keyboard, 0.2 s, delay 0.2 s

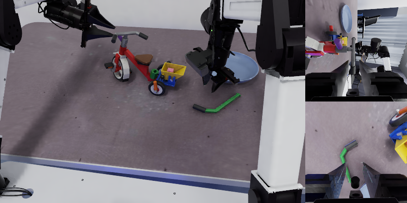R 162 470 601, -4 100 5, -47 -6 88, 35. L -131 356 727, 94 27 -20, 27 -96 -5, 24. Camera 550, -1 66 75, 100 1 0

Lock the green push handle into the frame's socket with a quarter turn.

R> d6 f6 s5 q3 l1 L> x1
